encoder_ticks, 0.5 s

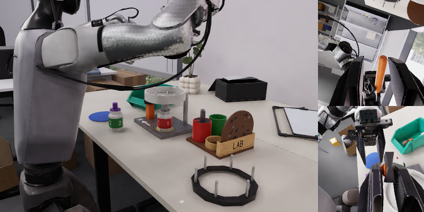R joints -96 -62 43 15 83 61 58, 292 -17 311, 1 93 -36, 94 -13 -32, 12. L joints -81 72 -48 4 102 -44 68, 264 52 257, -11 -94 -31, 94 1 -34, 27. Camera -116 -660 327, 49 82 -29, 86 -51 0
961,1344,2539,2220,2992,2746,2708,12,1130,2866,1499,2094,3208,1544,2826,27

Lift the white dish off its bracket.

796,1423,2636,2485,2832,2798,2729,0,1038,2873,1418,2032,3158,1426,2636,67
